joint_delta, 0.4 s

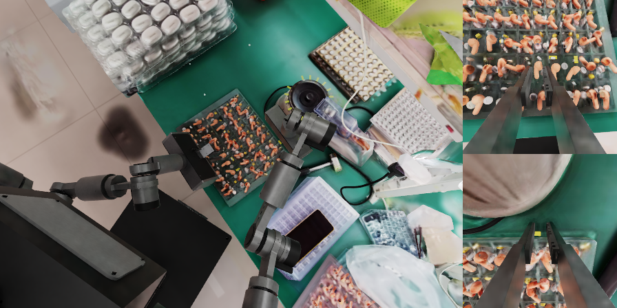R joints 149 -102 -85 -44 -14 94 29, 624 -215 18, 15 -5 -99, -40 -92 -2, 15. L joints -84 -124 154 -89 38 87 -31, 459 -58 58, 48 -26 -83, -41 -91 5, 14. Torso joints 595. Base. Camera 326 -194 903, 19 12 -98, 53 -85 0

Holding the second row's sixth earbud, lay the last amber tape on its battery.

R500499500501498501503508 L500500500500500500500499
